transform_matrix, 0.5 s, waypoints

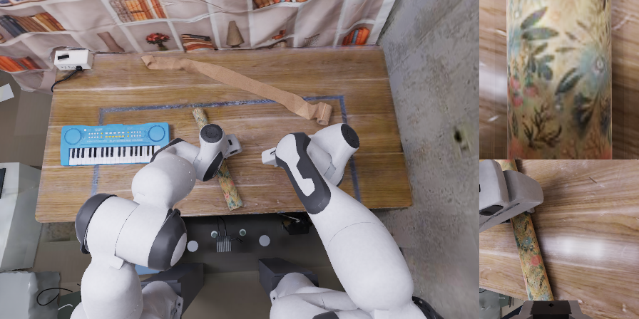R 428 -198 235, 0 50 -87, 0 -87 -50, 0. L 513 14 27, -2 0 -100, 31 -95 -1, 51. Camera 199 -47 1152, 26 -2 -96, -6 -100 1
right matrix: 1.000 0.003 -0.005 0.428 0.005 -0.868 0.496 -0.198 -0.003 -0.496 -0.868 0.235; gripper: 0.000
left matrix: 0.949 0.314 -0.020 0.513 0.315 -0.949 0.004 0.014 -0.018 -0.011 -1.000 0.027; gripper: 0.051

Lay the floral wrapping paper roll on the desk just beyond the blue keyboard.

right matrix: 1.000 0.002 -0.005 0.428 0.005 -0.868 0.497 -0.199 -0.003 -0.497 -0.868 0.235
left matrix: 0.936 0.353 -0.003 0.521 0.353 -0.936 -0.002 0.024 -0.004 0.001 -1.000 0.101; gripper: 0.047
